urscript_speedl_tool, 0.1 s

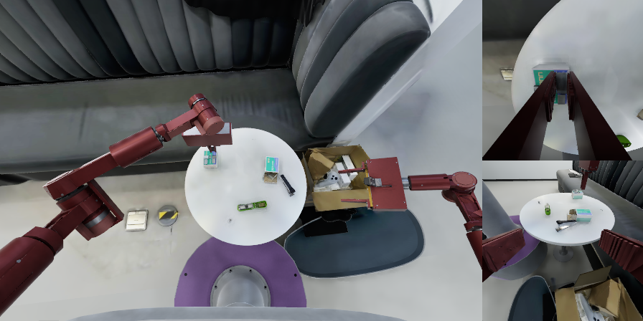R 353 697 178, -88 47 7, 8 -1 100, 92. L -111 757 344, 1 100 0, 100 -1 4, 11. Base. Head 0 69. Camera 824, 0 93 36, 100 0 0

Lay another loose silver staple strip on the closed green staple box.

speedl(in_tool([0.000, 0.000, 0.000, 0.00, 0.00, 0.00]), a=5) # right
rq_move(0) # right
speedl(in_tool([0.000, 0.000, 0.000, 0.00, 0.00, 0.00]), a=5) # left
rq_move(239) # left
set_base([0.000, 0.000, 0.00])
set_head([0.00, 0.00])
